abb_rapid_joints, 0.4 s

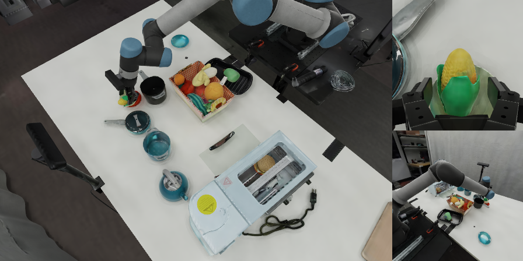R joints -210 -26 57 -139 -86 -30, 844 -316 68, 30 -10 -95, -1 -99 10, 56. Camera 1043 380 1018, -30 -33 -89, -74 67 0
MoveAbsJ [-210.1,-26.1,57.3,-139.5,-86.2,-29.8], vmax, fine, tool0;
g_MoveTo 55.6;

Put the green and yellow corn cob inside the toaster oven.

MoveAbsJ [-209.8,-24.4,56.1,-140.3,-86.5,-29.6], vmax, fine, tool0;
g_MoveTo 15.8;
